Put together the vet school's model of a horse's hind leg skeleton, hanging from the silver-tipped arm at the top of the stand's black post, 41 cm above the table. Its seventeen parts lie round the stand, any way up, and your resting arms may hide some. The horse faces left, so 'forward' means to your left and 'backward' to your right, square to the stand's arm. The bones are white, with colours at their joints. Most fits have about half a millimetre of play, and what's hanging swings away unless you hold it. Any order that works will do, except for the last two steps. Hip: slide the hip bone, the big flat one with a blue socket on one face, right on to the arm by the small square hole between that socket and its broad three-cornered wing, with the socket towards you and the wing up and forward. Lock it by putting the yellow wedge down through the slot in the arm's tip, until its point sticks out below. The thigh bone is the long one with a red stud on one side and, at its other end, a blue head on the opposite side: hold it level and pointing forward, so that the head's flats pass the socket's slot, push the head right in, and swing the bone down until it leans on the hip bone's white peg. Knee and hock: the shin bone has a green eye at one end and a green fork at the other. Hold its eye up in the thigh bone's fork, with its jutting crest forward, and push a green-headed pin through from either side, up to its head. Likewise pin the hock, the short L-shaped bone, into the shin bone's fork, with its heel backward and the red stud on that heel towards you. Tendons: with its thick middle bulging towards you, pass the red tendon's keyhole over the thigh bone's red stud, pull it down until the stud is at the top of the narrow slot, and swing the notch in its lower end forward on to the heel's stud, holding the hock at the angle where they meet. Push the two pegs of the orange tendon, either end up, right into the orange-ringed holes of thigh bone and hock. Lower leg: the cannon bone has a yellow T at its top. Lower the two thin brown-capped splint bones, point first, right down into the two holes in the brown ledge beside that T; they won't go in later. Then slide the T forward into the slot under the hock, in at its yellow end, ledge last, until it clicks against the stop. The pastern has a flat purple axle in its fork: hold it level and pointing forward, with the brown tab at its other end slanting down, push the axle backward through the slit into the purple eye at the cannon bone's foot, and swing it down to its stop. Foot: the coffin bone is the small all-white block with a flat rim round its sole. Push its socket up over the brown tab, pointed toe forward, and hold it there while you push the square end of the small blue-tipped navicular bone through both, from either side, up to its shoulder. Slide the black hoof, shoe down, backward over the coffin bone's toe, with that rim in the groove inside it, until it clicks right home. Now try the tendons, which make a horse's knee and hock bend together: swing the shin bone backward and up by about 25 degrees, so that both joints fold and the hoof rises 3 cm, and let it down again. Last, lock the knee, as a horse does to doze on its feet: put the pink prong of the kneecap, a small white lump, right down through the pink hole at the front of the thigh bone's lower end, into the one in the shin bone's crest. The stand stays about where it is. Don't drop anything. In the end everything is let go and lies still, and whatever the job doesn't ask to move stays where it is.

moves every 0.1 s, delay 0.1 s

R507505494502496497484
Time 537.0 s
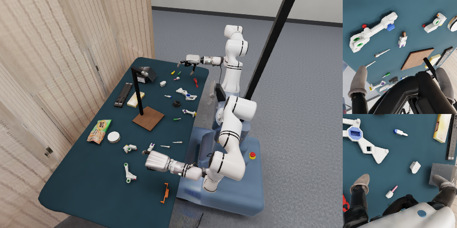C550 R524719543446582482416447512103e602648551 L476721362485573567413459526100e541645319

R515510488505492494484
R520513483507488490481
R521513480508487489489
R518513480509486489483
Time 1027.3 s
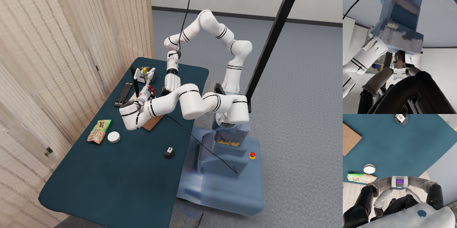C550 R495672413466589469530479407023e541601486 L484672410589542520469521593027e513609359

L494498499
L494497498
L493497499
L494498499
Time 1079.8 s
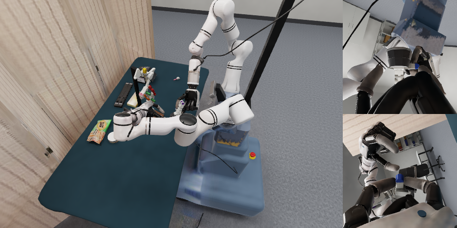C550 R505675404430498429524594475012e555589485 L489673394594534511479529593054e511630345

R520492469500487505493
R522493467500486505493
R518496473500488504493
R520496474500487505493
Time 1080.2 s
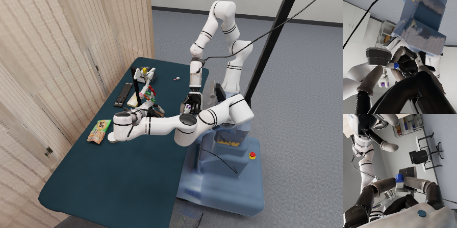C550 R511672395441494419522595477012e555589482 L489673394594534511479529593054e511630345

R522496473500486506493
R520496476500489504493
R521498477500488504493
R524498474501486506493
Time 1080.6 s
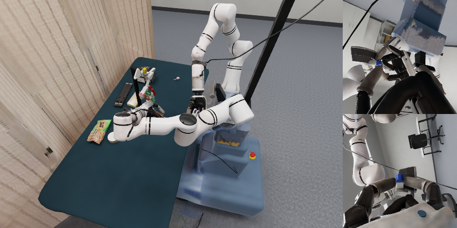C550 R519670384458490410518596481012e555590477 L489673394594534511479529593054e511630345

R520499479501489504493
R521502479501488504493
R524505477502485506493
R520504483502488504493
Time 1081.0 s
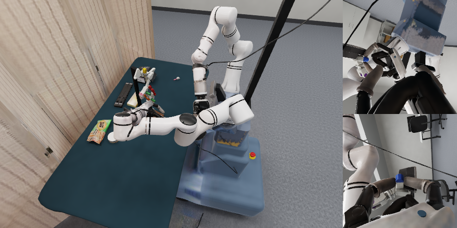C550 R526670375474488404514598484012e555592471 L489673394594534511479529593054e511630345

R514517490504491501493
R509530493507491500493
R508526496506493500493
R499522506505500497493
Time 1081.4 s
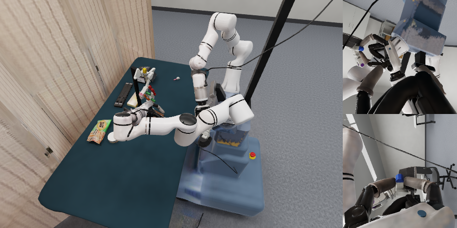C550 R531676371488494401513599492012e553596465 L489673394594534511479529593054e511630345

R491525514505505494493
R486530519506507493493
R485528522506508492493
R486525523505510492493
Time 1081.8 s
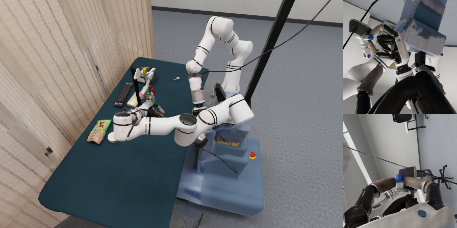C550 R527686377481502402520598498012e550599463 L489673394594534511479529593054e511630345

R487522522504510493493
R487521523503510493493
R485520526503511493493
R487519526503510493493
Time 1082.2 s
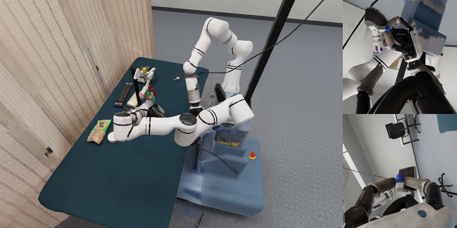C550 R521695386469509406530596500012e547601466 L489673394594534511479529593054e511630345

R485514526502510494493
R483511528502511495493
R481510529502512496493
R477501526501510500493
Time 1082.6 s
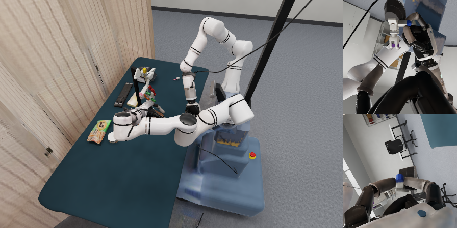C550 R515700397456515411537593498012e544602470 L489673394594534511479529593054e511630345

R473493524500508503493
R471489522499507505493
R468479519499504509493
R464469516499502513493
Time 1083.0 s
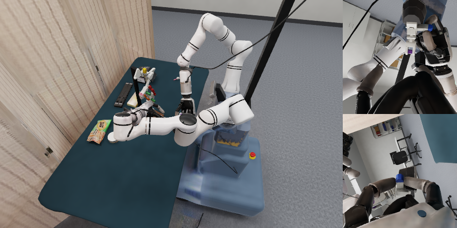C550 R504697407447513416532595494012e544600476 L489673394594534511479529593054e511630345

R463459510498500517493
R466456506498499517493
R472459503498498515493
R478463501499497513493
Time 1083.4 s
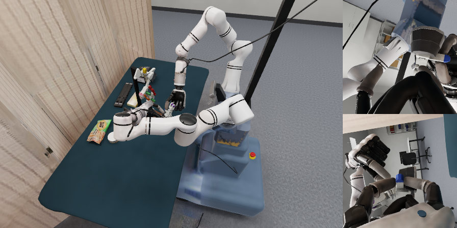C550 R490682411446499416511599492012e547595482 L489673394594534511479529593054e511630345

R488478500499499508493
R491484497498501505493 L501503498
R492488496498502503493 L501505497
R492488495498501502493 L501505496
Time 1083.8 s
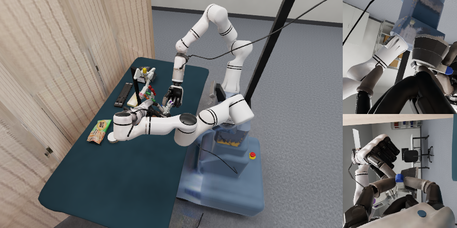C550 R488678412448496414504600493013e549593483 L489672395593534511479527594054e511630345

R492488495497501502493 L501504496
R493489495497501502493 L501505497
R493490496498502502493 L502505497
R494490496 L502506497
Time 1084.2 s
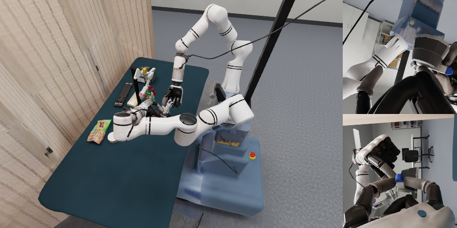C550 R488677412448496414503600493013e549593483 L489671395593534512478527594055e511630345

R495491496 L503506497
R495491496 L503506497
R495491496 L503506497
R495490496 L503505497
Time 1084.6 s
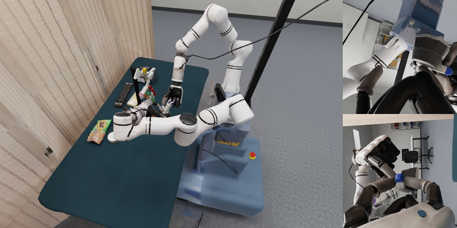C550 R488677412448496415503600493013e549593483 L488672395593534512478527594055e511630345

R495490496 L503505497
R495491496 L503505497
R495491496 L503506497
R495491496 L503506497
R495491496 L503506497
R493487495497501502493 L503506497
R491484493496501503493 L503506497
R492484493496501503493 L503506497
R492485493496501503493 L503506497
R492485494497501502493 L503506497
R492485494497501502493 L503506497
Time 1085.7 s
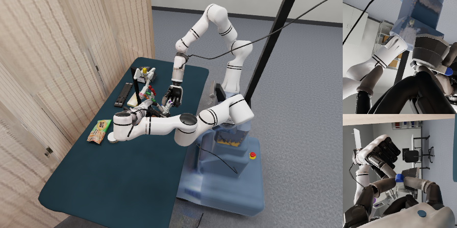C550 R488677412448495415503600493013e549593483 L488671395593534512478527594055e511630345

R492485494497501503493 L503506497
R492486493497501503493 L503506497497501499500
R492486493497501503493 L503506497497501499500
R493486494497501502493 L503506497
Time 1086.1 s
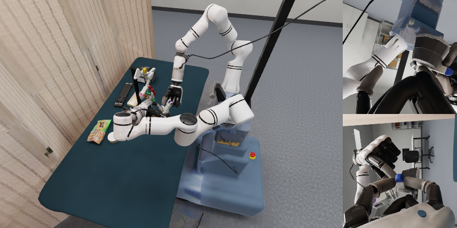C550 R487677412448495415503600493013e549593483 L488671395593534513478527594055e511630345

R493486494497501502493 L503507497
R493486494497501502493 L504507497
R493486493497501503493 L503507497
R493486493497501503493 L503506497
R493486494497501503493 L503506497
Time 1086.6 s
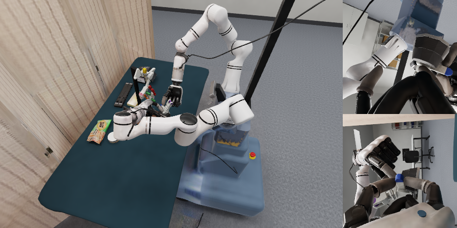C550 R487677412448495415503600493013e549593483 L488671395593535512477527594055e511629345

R493486493497501502493 L504507496
R493486493497501502493 L504507496
R493486493497501502493 L504507496
R493487493497501503493 L504507497
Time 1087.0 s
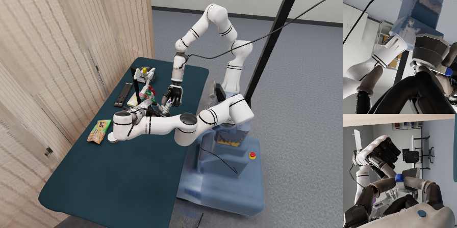C550 R487677412448495415503600493013e549593483 L488671395593535512477527594055e511629345

R493487493497501503493 L504507497
R493487493497501502493 L503504497
R493486493497501502493 L503502497499501499500
R494487494497501502493 L502500498
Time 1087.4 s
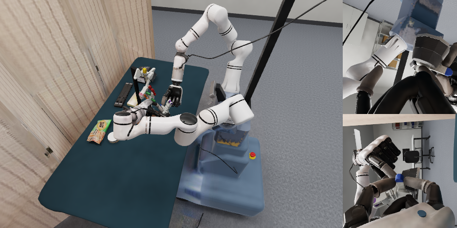C550 R487676412448495415503600493013e549593483 L488671395593535513477527594055e511629345

R494487494497501502493 L502498498500500500500
R494489495497501502493 L504497496
R495490495 L506496494
R495492496 L507495493
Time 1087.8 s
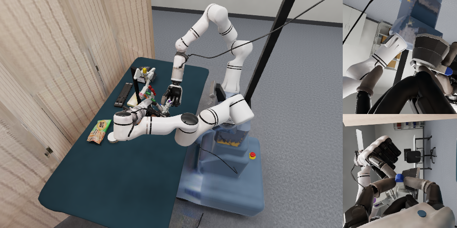C550 R487675411448494415502600491013e549593484 L488669394593535514476526594055e512629344

R495494498 L508495493
R495496500 L510490489
R496498501 L511486484
R498501502 L511483482
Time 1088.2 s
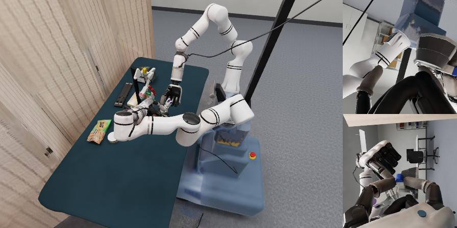C550 R485672410447491415500599489013e550593484 L490666391593535513477527594055e513627343

R502504502 L510481484
R506506500 L504488491
R505505500 L501496497
R503504500
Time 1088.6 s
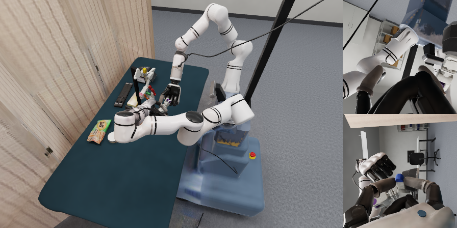C550 R485672410447490416500599489013e550593484 L493661386593534512477527594055e515624342

R502502500
hold
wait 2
L507496499499497495500
L514493498498495490500
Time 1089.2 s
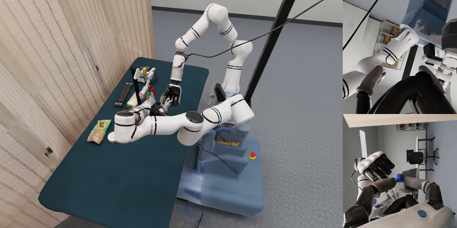C550 R485672410447491416500599489013e550593484 L493661386593535512478527594055e515624342

L518491495496493487500
L521489495496491484500
L521490495496490484500
L520491496495490484500
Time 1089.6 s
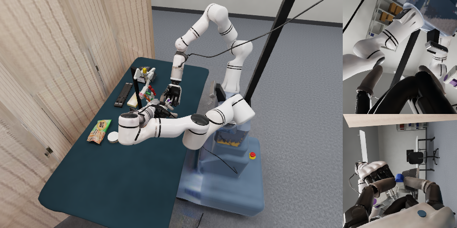C550 R485672410447491416500599489013e550593484 L502656385596514523474537589055e519622337

L518491497495491484496
L518491497495491484500
L517492498495491484500
L516492498495490484500
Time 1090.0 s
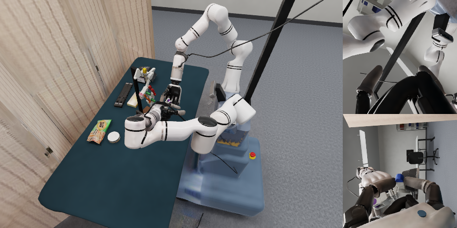C550 R485672410447491416501599489013e550593484 L509652384593493536472550582055e525620333

L514493499496490483500
L513493499496490483500
L511494500495491484500
L510494500495491484500
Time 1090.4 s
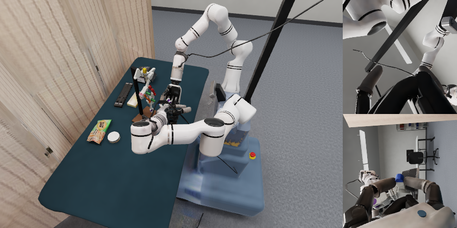C550 R485672410447491416501599489013e550593484 L515649384583474549475562575055e530617330

L509495501495490484495
L508496501495490483495
L506496502495491483500
L505497502495491483500
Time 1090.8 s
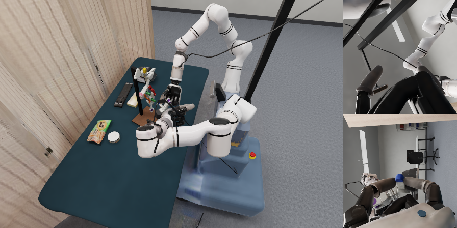C550 R485672410447491416501599489013e550593484 L518646385567460562481572567053e533615329

L504497502495491484500
L503498502495491484500
L502499503495491484500
L501500503495490483500
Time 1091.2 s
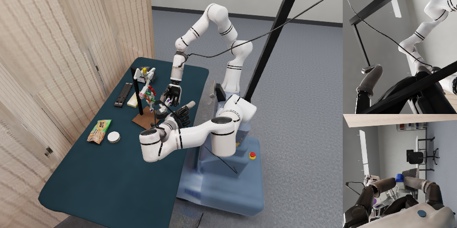C550 R485672410447491416501599489013e550593484 L519645386547451573491580559053e536614328

L499501503495490483495
L498502502495491483495
L497502503495491484500
L497502503495491484500e501494503
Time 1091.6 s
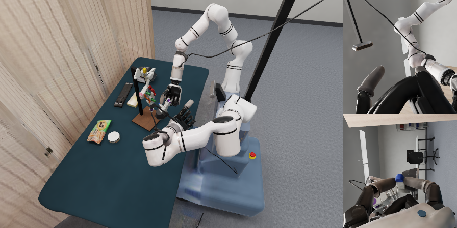C550 R485672410447491416501599489013e550593484 L518646388524448582504585553047e537612328

L496503503495491483500
L495504504495492483500
L495505504495492484496
L494505504495492483500
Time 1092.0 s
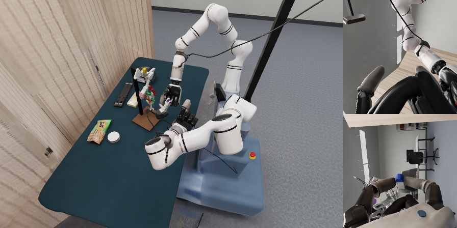C550 R485672410447491416501599489013e550593484 L516647389500452588518586547046e537611329

L493506503495491483500
L493506503495492483500
L492508503495492483500
L492508504496492484500
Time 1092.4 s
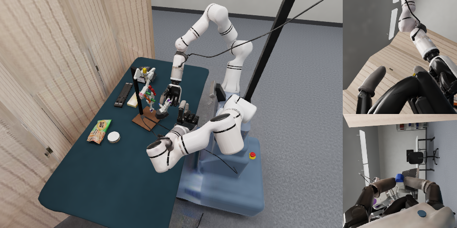C550 R485672410447491416501599489013e550593484 L513650390478462590534583544042e537611329

L492508504496492483496
L492509504495492483500
L492510503495492483500
L492510503496492483500
